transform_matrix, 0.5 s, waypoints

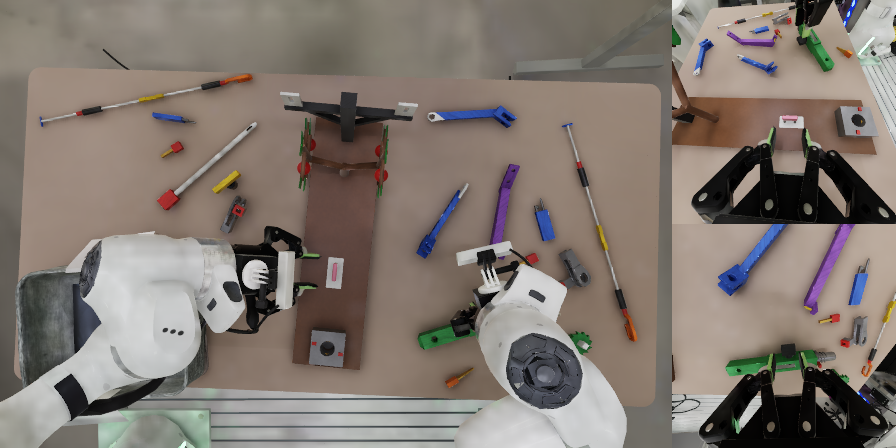R 329 -251 68, 3 -15 -99, 30 -94 16, 44. L 393 54 77, -8 -71 -70, -99 12 -1, 46. Camera 455 -8 852, 2 2 -100, -1 -100 -2
right matrix: 0.953 0.303 0.034 0.329 0.304 -0.940 -0.154 -0.251 -0.015 0.157 -0.988 0.068; gripper: 0.044
left matrix: -0.087 -0.993 -0.078 0.393 -0.697 0.116 -0.707 0.054 0.712 -0.007 -0.703 0.077; gripper: 0.046

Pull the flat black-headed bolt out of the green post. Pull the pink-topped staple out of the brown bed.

right matrix: 0.952 0.306 0.005 0.328 0.304 -0.946 -0.112 -0.261 -0.029 0.108 -0.994 0.028; gripper: 0.045
left matrix: -0.085 -0.994 -0.074 0.389 -0.718 0.113 -0.686 0.025 0.690 -0.005 -0.723 0.049; gripper: 0.047
